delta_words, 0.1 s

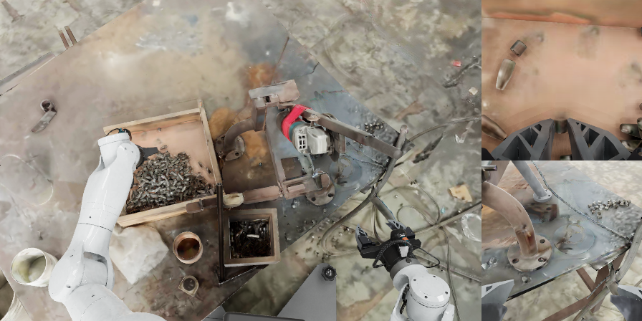R 371 1100 248, -16 59 79, 98 4 18, 79. L -294 1242 496, -1 94 35, 96 -9 26, 9. Camera 1267, 2 93 37, 100 -2 0

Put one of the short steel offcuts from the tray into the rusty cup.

L left 1 up 20 near 7 tipaway 0 close 8
